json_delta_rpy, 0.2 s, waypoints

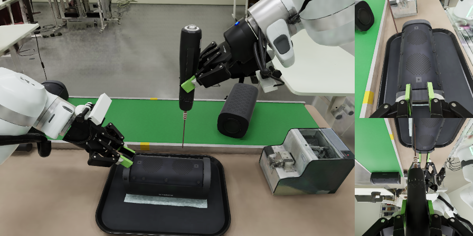R 400 -29 326, 0 77 -64, -100 0 0, 37. L 368 121 115, -6 -77 -63, -100 8 0, 30. Camera -51 -4 576, 79 -1 -62, 0 -100 1

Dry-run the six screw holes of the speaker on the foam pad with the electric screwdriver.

{"right": {"position": {"x": -1.2, "y": -35.2, "z": 3.9}, "rotation": {"roll": 0.1, "pitch": 0.1, "yaw": 0.2}, "grip": 0.00}, "left": {"position": {"x": -2.1, "y": 2.0, "z": -7.0}, "rotation": {"roll": 0.7, "pitch": 0.1, "yaw": -0.1}}}
